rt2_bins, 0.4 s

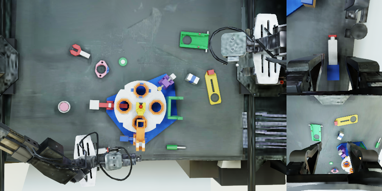R -6 -292 242, 0 10 -100, -100 1 0, 57. L -290 118 30, 2 -18 -98, -99 -11 0, 35. Camera -122 0 852, 3 -6 -100, 0 -100 6

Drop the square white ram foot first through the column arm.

0 128 128 128 128 128 128 22 128 127 124 128 128 128 111
